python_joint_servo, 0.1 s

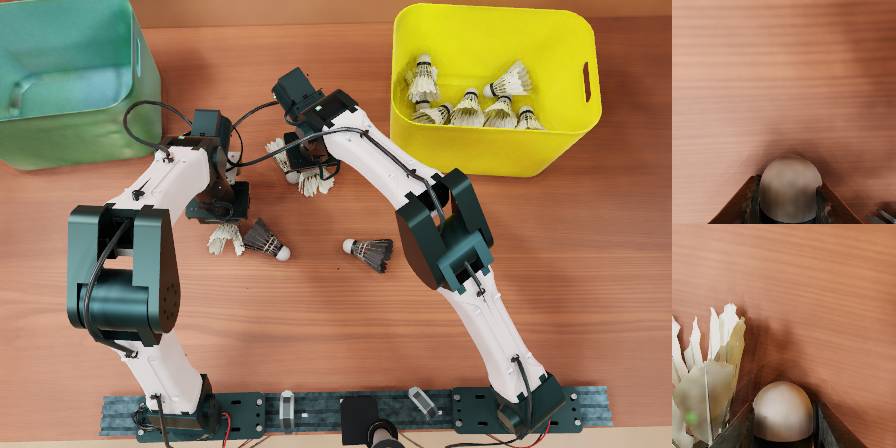R joints 36 147 126 -54 -1 24, 450 75 16, 20 17 -96, 22 -97 -12, 24. L joints -5 113 70 -48 0 -2, 339 223 14, -1 0 -100, -4 -100 0, 21. Camera 23 26 908, 32 0 -95, -2 -100 -1
right.servo_j([0.631, 2.561, 2.192, -0.940, -0.014, 0.410])
right.gripper.move(0.024)
left.servo_j([-0.087, 1.981, 1.221, -0.831, -0.008, -0.042])
left.gripper.move(0.021)

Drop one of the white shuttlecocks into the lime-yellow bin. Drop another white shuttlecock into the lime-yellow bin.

right.servo_j([0.630, 2.563, 2.188, -0.940, -0.019, 0.410])
right.gripper.move(0.018)
left.servo_j([-0.088, 1.947, 1.268, -0.904, -0.008, -0.047])
left.gripper.move(0.020)
